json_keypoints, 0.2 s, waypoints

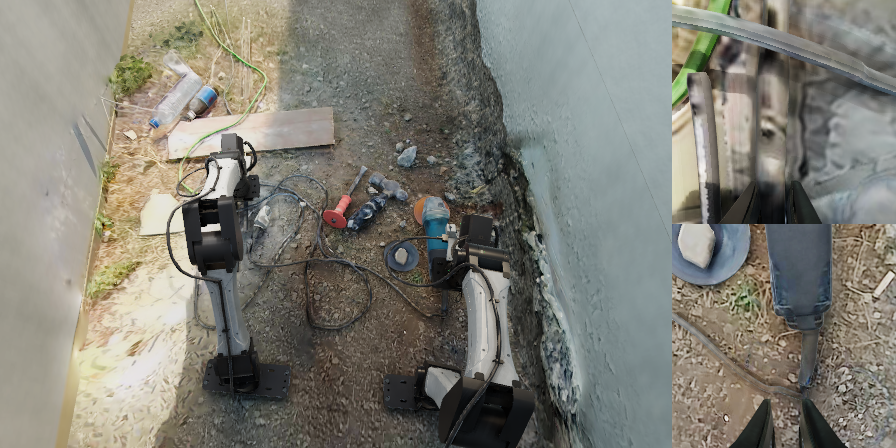R 235 -235 152, 25 0 -97, 0 -100 0, 15. L 491 308 25, 23 5 -97, 19 -98 -1, 15. Camera -105 0 1001, 48 3 -88, 8 -100 1
{"right": {"points": [205.3, -235.0, 268.0, 235.0, -217.5, 151.7, 235.2, -252.9, 151.8]}, "left": {"points": [463.3, 301.6, 141.9, 493.8, 290.8, 25.1, 487.3, 325.1, 25.4]}}

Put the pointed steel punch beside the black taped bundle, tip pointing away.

{"right": {"points": [205.3, -234.4, 267.4, 234.9, -217.0, 151.1, 234.9, -251.8, 151.1]}, "left": {"points": [436.6, 309.4, 183.8, 455.6, 300.1, 65.2, 454.9, 320.1, 65.2]}}
